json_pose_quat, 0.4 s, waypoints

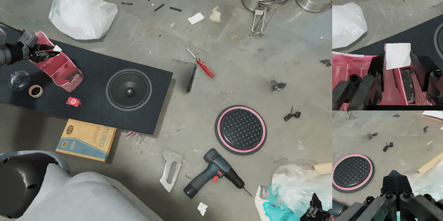R 421 -346 214, 80 19 -57, 23 -97 -1, 0. L 283 676 200, 71 -3 -70, -5 -100 0, 33. Camera 126 5 1039, 26 21 -94, 62 -78 0
{"right": {"position": [0.421, -0.346, 0.214], "rotation": [0.055, -0.881, -0.100, -0.459], "gripper": 0.000}, "left": {"position": [0.283, 0.676, 0.200], "rotation": [0.009, 0.922, -0.024, 0.386], "gripper": 0.033}}

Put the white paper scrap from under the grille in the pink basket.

{"right": {"rotation": [0.054, -0.881, -0.099, -0.459]}, "left": {"position": [0.250, 0.779, 0.188], "rotation": [-0.022, 0.920, 0.050, 0.389], "gripper": 0.019}}
